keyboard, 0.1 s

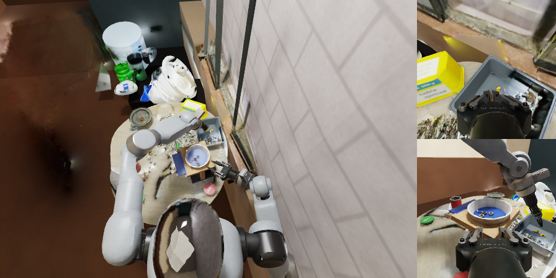R 17 1098 402, -77 39 51, 55 -1 83, 37. L 1 1229 711, 36 85 38, 72 0 -69, 7. Camera 1281, 0 89 45, 100 -1 0

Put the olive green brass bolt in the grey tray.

R> x1 L> d1 f2 w1 x7
